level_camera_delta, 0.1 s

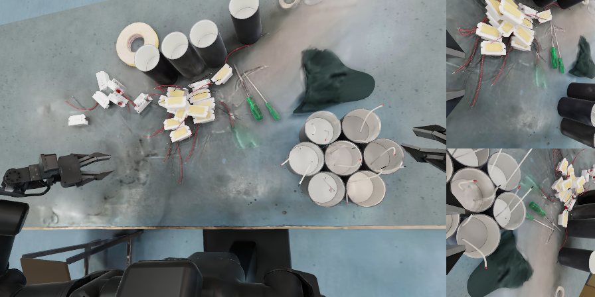R 308 596 71, -52 76 38, 59 0 81, 36. L -499 627 25, 61 76 21, 31 0 -95, 36. Camera 909, -21 97 10, 98 21 0

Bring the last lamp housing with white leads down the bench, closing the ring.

done
